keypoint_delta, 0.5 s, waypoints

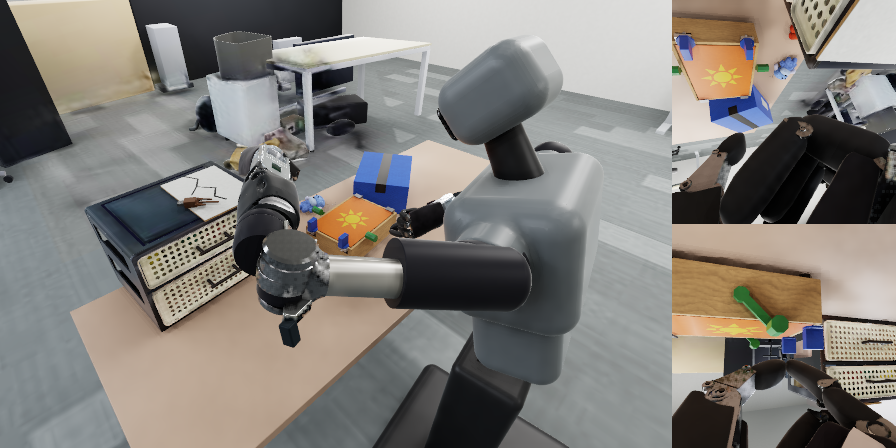R 141 552 727, -80 49 34, -39 0 -92, 1, tips 24 39 154, 9 48 146, -2 34 79, -16 33 80, -26 24 71. L -126 364 704, 12 67 73, -89 -26 38, 64, tips -23 -1 164, -11 77 149, 2 34 81, 17 33 81, 27 23 72. Camera 679, 0 59 81, 100 0 0

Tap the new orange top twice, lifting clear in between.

R501498501498500496501500504t500499500i500500500 L499497500493497501505501498t500501500i500500500m500500500
